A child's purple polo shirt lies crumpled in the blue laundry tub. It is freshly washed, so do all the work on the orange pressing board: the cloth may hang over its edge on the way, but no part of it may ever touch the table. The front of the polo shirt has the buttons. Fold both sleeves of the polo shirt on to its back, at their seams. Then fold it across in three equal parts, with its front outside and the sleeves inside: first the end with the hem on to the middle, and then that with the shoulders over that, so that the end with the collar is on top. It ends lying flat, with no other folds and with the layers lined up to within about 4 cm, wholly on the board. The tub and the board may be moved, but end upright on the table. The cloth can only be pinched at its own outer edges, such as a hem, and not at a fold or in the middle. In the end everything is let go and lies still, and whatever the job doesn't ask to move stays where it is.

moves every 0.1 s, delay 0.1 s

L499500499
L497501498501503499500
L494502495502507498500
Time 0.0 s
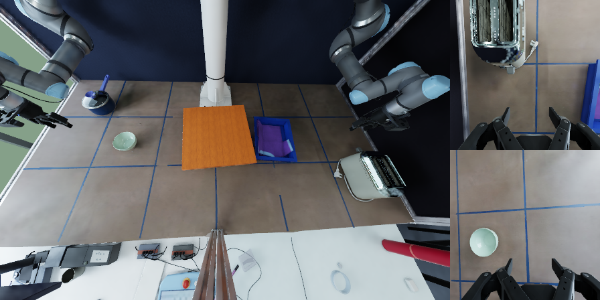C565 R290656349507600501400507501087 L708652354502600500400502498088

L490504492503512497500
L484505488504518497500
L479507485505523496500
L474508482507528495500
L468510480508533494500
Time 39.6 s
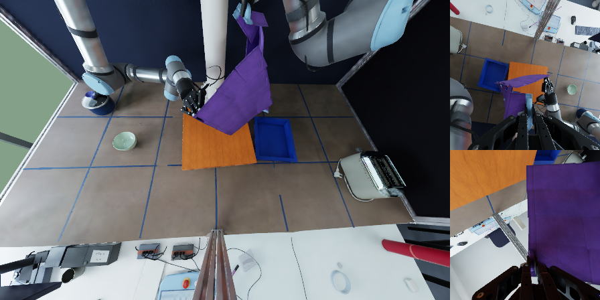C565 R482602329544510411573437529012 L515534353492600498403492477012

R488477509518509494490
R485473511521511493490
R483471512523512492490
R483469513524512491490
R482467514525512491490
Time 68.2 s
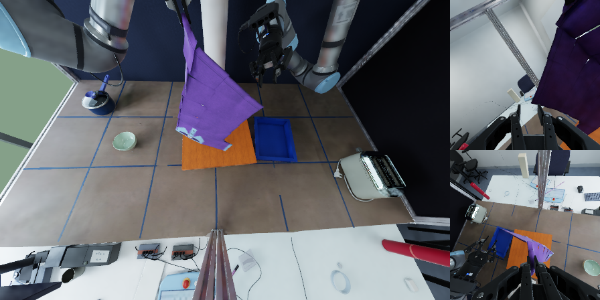C565 R482533336523596483406518472011 L538567338485522404422557525042

L492509497486505493500
L493508497488505493500
L493507497489504494500
L494507498490504494500
L494506498491504495500
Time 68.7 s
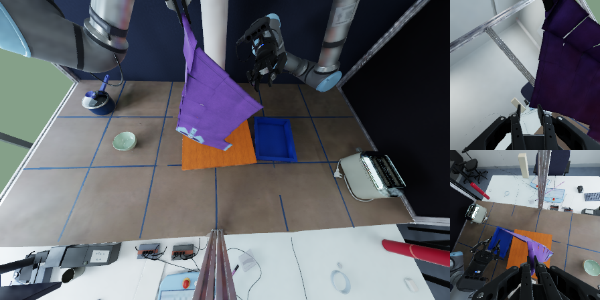C565 R482533336523596483406518472011 L535570337481510402428566521042

L495506498491504495500
L495505498492503496500
L496505498493503496500
L496504499494502497500
L496504499495502497500
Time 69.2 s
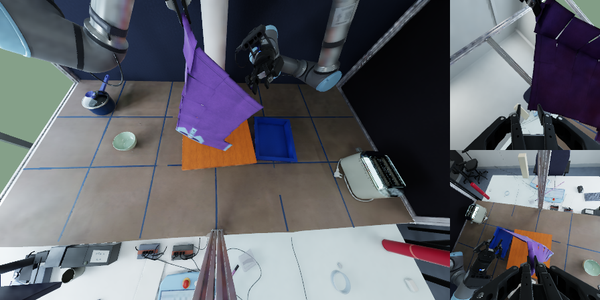C565 R482533336523596483406518472011 L533571336478502403432571517042

L496503499495502497500
L496503499495502498500
L497503499496502498500
L497503499496502498500
L497503499496502498500
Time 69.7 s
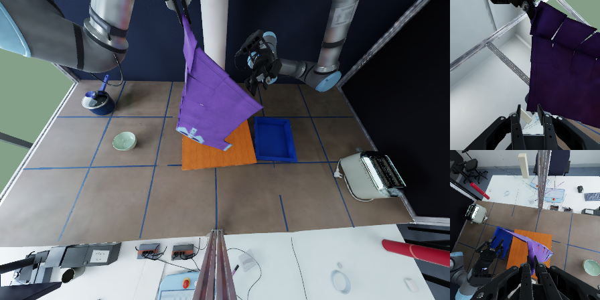C565 R482533336523596483406518472011 L532572336476497403434574515042

L496502499496502498500
L496502499496502498500
L496502499496502497500
L496502499495502497500
L497502499495502497500
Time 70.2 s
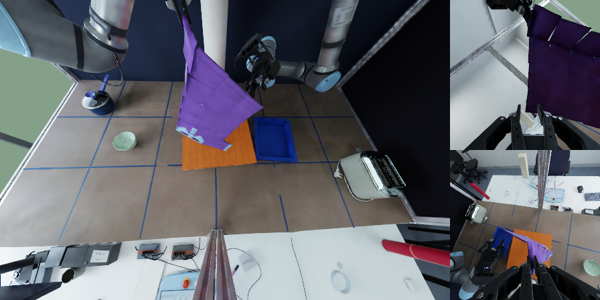C565 R482533336523596483406518472011 L531573335474494404436576513042

L498502499496501498500
L498501500
hold
hold
hold
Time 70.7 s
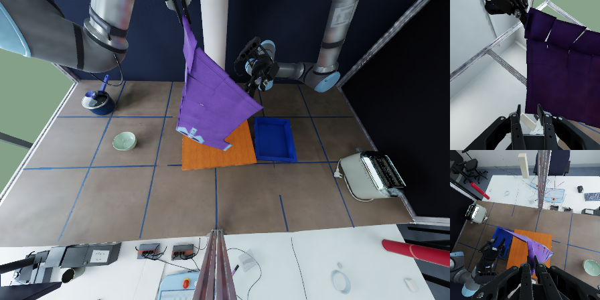C565 R482533336523596483406518472011 L531573335472491404438578511042

hold
hold
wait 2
L499499494500502499490
L498499489500502499490
L497498484500503498490
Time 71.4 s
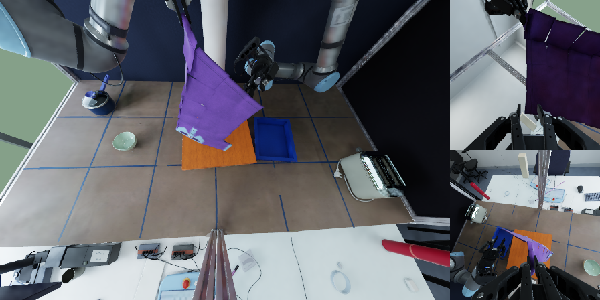C565 R482533336523596483406518472011 L530574335472491404438578511042

L497498482500503498490
L497498482500503498500
L497498483500503498500
L497498485500503498500
L497498486
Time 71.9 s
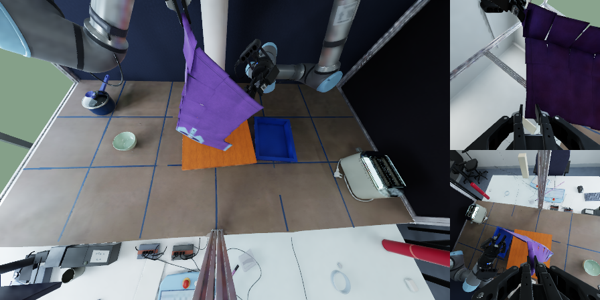C565 R482533336523596483406518472011 L529573330469491405440579513032

L498498488
L498498489
L498499490
L498499491
L498499492
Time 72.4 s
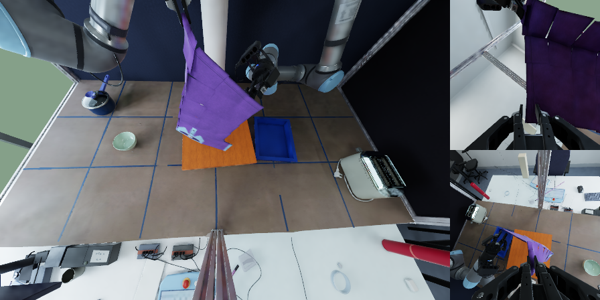C565 R482533336523596483406518472011 L528573327467492406441579514032

L498499492
L498499493
L499499494
L499499494
L499499495
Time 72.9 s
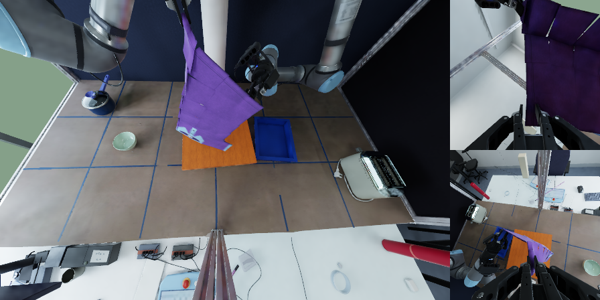C565 R482533336523596483406518472011 L528573325467492406441579514032

L499499495
L499499495
L500499495
L500499495500500500468
L500499495500500500468
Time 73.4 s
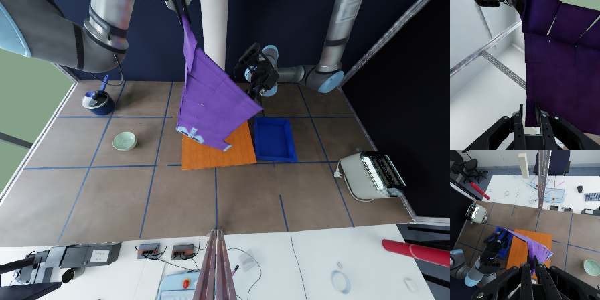C565 R482533336523596483406518472011 L527572324467492406441579514032

L499499496500500500468
L499499496
L499500496500500500477
L499500495500500500488
L499500495500500500488
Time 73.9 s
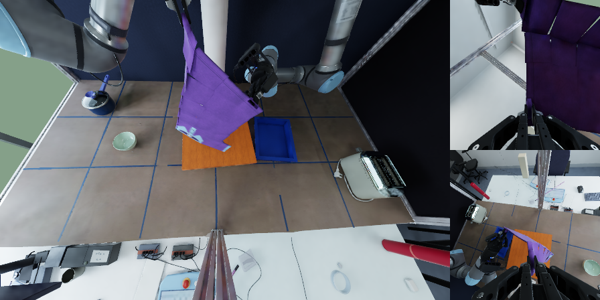C565 R482533336523596483406518472011 L527572323467492406441579514012

L500499496500500500488
L500499497
L500499498
hold
hold
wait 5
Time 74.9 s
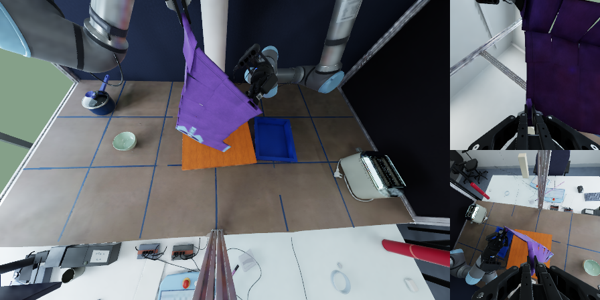C565 R482533336523596483406518472011 L527572321467492406441579514012

R498501504500497501490 L501499506504501498490
R496503508500494501490 L501497511508501497490
R496503509500493501490 L501497513509502497490
R495504512500491500490 L502496516511502497490
R494505513500489500490 L502496519512503496490
R494505513500489500490 L502496518512503497490
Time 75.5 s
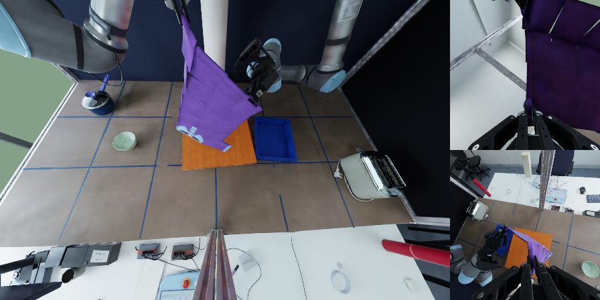C565 R481533338523596484407517467011 L527571324466499406443580520012

R493506514500488500490 L502495520513503496490
R492506515500488500490 L502495521514503496490
R492505514500488500490 L502495520513503496490
R492506515500488500490 L502495522514503496490
R492506515500487500490 L502495522514503496490
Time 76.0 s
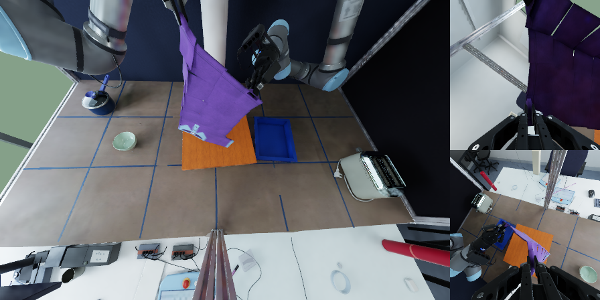C565 R479535342525596487412517456011 L527570330463513408447579533012

R492507516500487500490 L502494524515503496490
R492506514500488500490 L502495522514503496490
R492506515500488501490 L501494522514503496490
R492507515500488501490 L501494523514503496490
R492507516500487501490 L501493524515503496490
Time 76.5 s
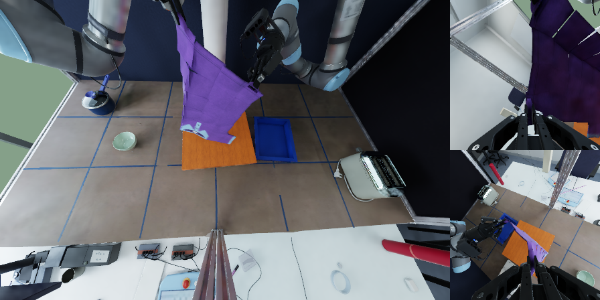C565 R477536346527596490419517444011 L527569336461529412452575546012

R493507515500488500490 L501493523514503496490
R493508516500487500490 L501493523514503496490
R493508517500487500490 L501494524514503496490
R493509517500487500490 L500494524514504496490
R494508516500488500490 L500494522513503496490
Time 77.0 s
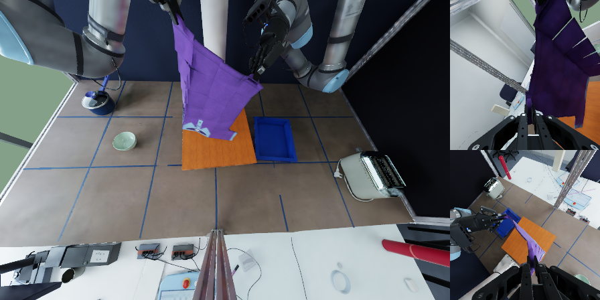C565 R475538352527596494427516433011 L528567344460544420458569559012

R494508516500488500490 L500494522513503496490
R494508516500488500490 L500494523514503496490
R493509517500488500490 L500494524514503496490
R494508516500488500490 L500494523513503496490
R494509516500488501490 L500494523513503496490
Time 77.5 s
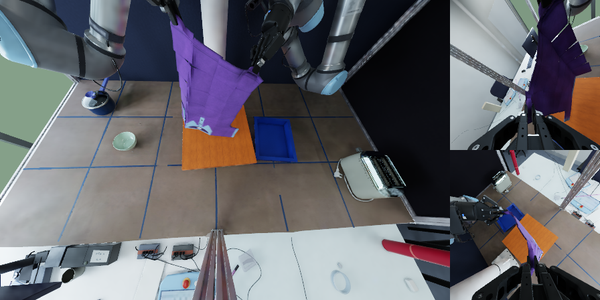C565 R473540356528596497435516425011 L528565350460556427462562569012

R494509516500488501490 L499494524514503496490
R494510517500488501490 L499495525514503496490
R495509515500489500490 L499495522513503497490
R495509516500489500490 L499495523513503497490
R495509516500488500490 L499495523513503497490
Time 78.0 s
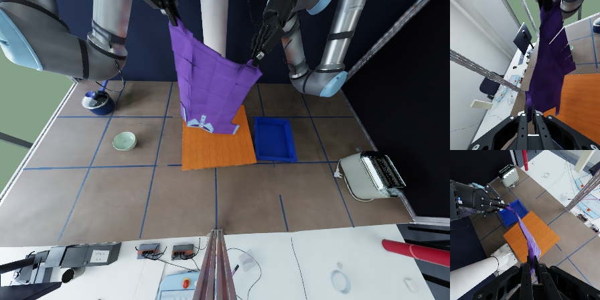C565 R471543361527596500445516418011 L527564356461567437467553578012

R494510517500488500490 L499495524513504496490
R495509516500489500490 L499495522512503497490
R495510516500489500490 L498495522512503496490
R495510517500489500490 L498496523512503496490
R495510518500488500490 L498496524513503496490
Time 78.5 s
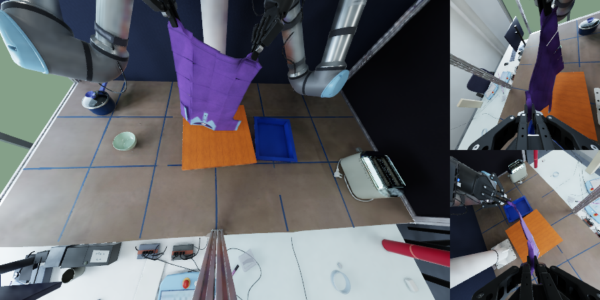C565 R470545365527596503455515412011 L527563363462576448472544585012

R496509516500490500490 L498497521511503497490
R496510516500489501490 L498497521511503497490
R495510517500489501490 L497497522512503497490
R495511518500489501490 L497497523513503496490
R495509516500490500490 L497497520511503497490
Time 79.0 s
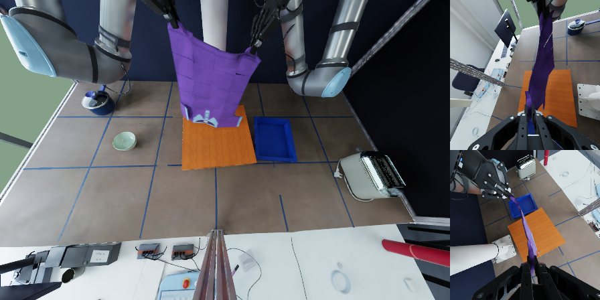C565 R468548370527596506465515407011 L527562370463584459476534591012

R496510516500490500490 L497497521511503496490
R496510517500490500490 L497497522511503497490
R496511518500489500490 L497498523512503496490
R496509516500491500490 L497498520510502497490
R496510516500491500490 L497498521510502497490
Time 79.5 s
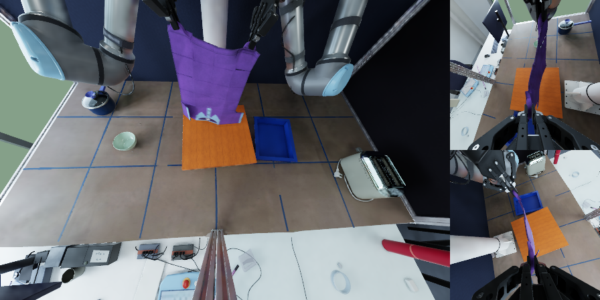C565 R467550375526596508475515404011 L526561376466589471480523595012

R496510517500490500490 L497498522511502497490
R496511518500490501490 L497498523512503497490
R496510516500491501490 L497499520510503497490
R496510516500491501490 L497499521510503497490
R496510517500491500490 L496500522510503497490
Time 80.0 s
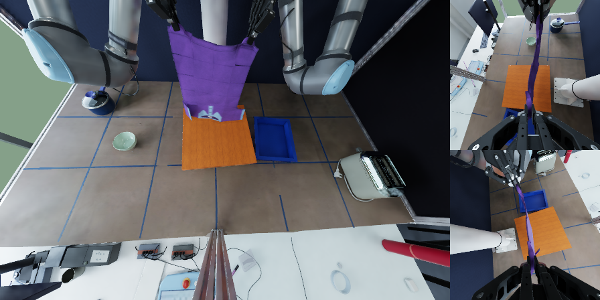C565 R466553380525596510485514402011 L525561383468593482483513598012

R496510519500491500490 L496500523510502497490
R497509516500492500490 L496500520509502497490
R497509517500492500490 L496500520509502497490
R497510517500492500490 L496500521509502497490
R497510517500492500490 L496501521509503498490
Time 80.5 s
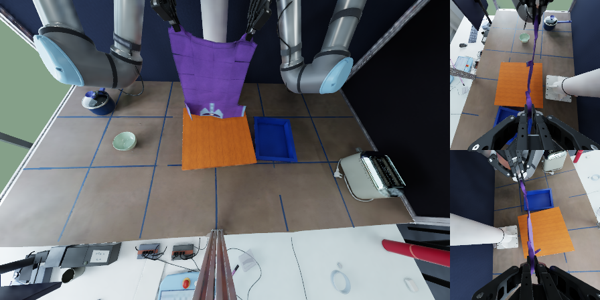C565 R465556385524596512493514401011 L524561389471595492485504599012

R496509516500492500490 L496501520508502498490
R497509515500493501490 L496501519508502498490
R497508515501494501490 L496501518507502498490
R497507514501495501490 L497501517506502498490
R498506513500496500490 L497502515505502499490
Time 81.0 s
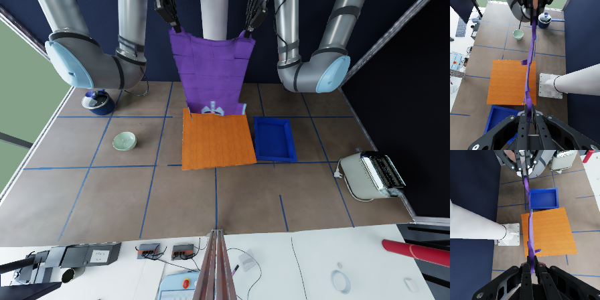C565 R464558390522596514501514401011 L523561394474596501487496599012

R498505512500496500490 L497502514504502499490
R499504511500496500490 L497502513504501499490
R499504510500497500490 L497502511503501499490
R499504509500497500490 L498501510503501499490
R499503508 L498501509
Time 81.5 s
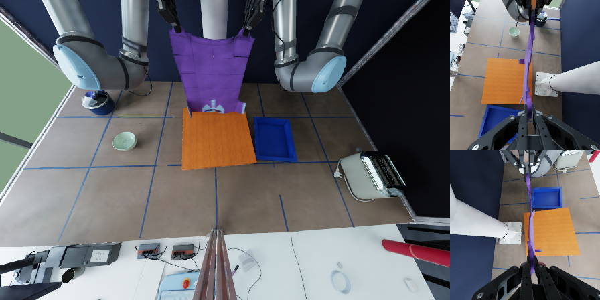C565 R463560393521597515504514401011 L523561398475597505488492599012

R499503508 L498501509
R499503507500498500490 L498501508502501500490
R499503506 L498501507
R499502506 L499501507502501500490
R499502505500498500490 L499501506
